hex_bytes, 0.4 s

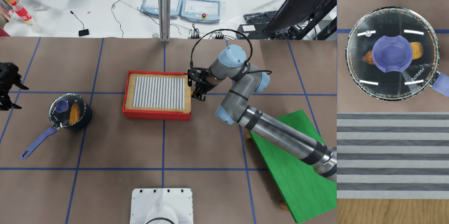R 142 715 368, -26 96 2, 4 -1 100, 11. L -551 550 266, 0 100 0, 0 0 -100, 76. Camera 788, 1 93 36, 100 -1 0

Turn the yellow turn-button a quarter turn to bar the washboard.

8078057E8805811803F75800800800800800800211
